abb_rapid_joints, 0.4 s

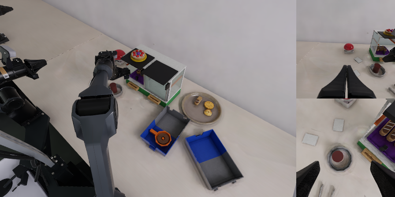R joints 39 126 -103 -1 40 1, 386 104 134, 38 39 -84, 72 -69 0, 96. L joints -5 7 -8 13 23 -14, 180 313 242, 97 4 -23, 4 -100 -1, 0. Camera 44 -403 698, 48 40 -78, 65 -76 0
T_ROB_R: MoveAbsJ [38.9,125.8,-103.2,-0.9,40.2,1.4], vmax, fine, tool0;
T_ROB_R: g_MoveTo 96.1;
T_ROB_L: MoveAbsJ [-4.5,6.6,-8.3,13.1,22.6,-13.8], vmax, fine, tool0;
T_ROB_L: g_MoveTo 0.0;

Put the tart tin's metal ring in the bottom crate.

T_ROB_R: MoveAbsJ [40.2,131.9,-105.6,-0.9,36.9,1.3], vmax, fine, tool0;
T_ROB_R: g_MoveTo 97.2;
